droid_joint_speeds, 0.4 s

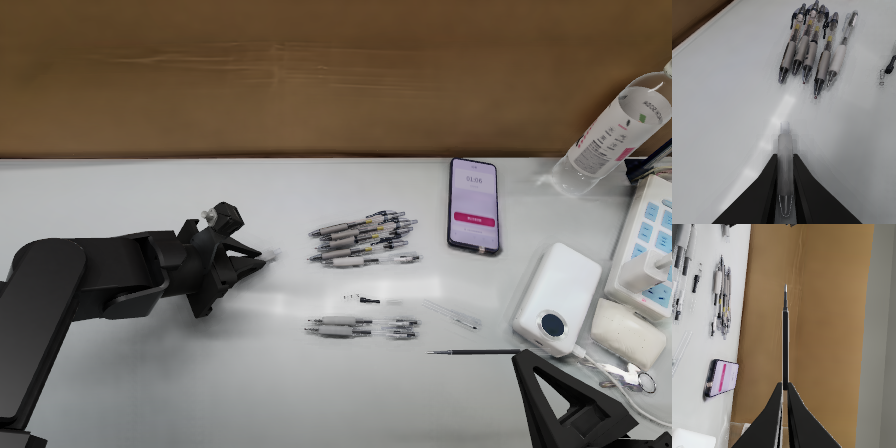R joints -22 39 63 -106 56 -4 31, 427 -85 143, 90 44 -3, -1 9 100, 4. L joints 51 -20 -34 26 3 -62 3, 592 179 13, 35 -71 -61, -90 -44 0, 12. Camera 384 106 485, 48 -7 -87, -5 -100 5

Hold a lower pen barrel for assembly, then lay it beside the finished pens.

[0.00, 0.00, 0.00, 0.00, 0.00, 0.00, 0.00, 1.00, -0.01, 0.00, 0.02, 0.03, 0.02, 0.00, -0.03, 0.98]
